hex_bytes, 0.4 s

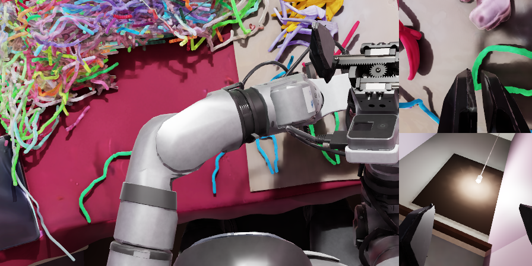R 82 517 136, -30 -88 36, 94 -35 -7, 78. L 69 909 130, 24 96 11, 20 7 -98, 8. Camera 940, -12 99 9, 99 12 0

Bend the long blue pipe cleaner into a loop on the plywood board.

8008008008028067FC0065F86DD55D7DC6BC68FB38
